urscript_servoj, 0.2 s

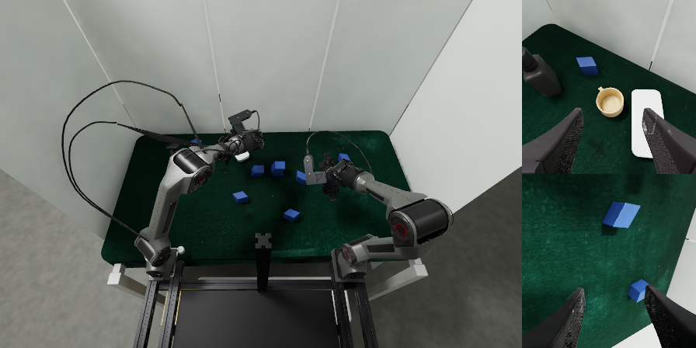R joints 22 75 -34 -26 30 -55, 276 -247 141, 48 -2 -88, 87 11 48, 60. L joints -42 126 -96 55 70 -100, 450 123 160, 56 54 -63, 63 -77 -11, 59. Camera -242 -12 941, 56 0 -83, 0 -100 0
servoj([0.3818, 1.3124, -0.5930, -0.4476, 0.5189, -0.9628]) # right
rq_move(102) # right
servoj([-0.7416, 2.2076, -1.6786, 0.9644, 1.2290, -1.7448]) # left
rq_move(104) # left

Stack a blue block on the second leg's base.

servoj([0.4791, 1.4272, -0.6393, -0.5938, 0.4928, -1.2369]) # right
rq_move(101) # right
servoj([-0.5419, 2.2827, -1.8150, 0.8334, 1.2255, -1.7194]) # left
rq_move(103) # left
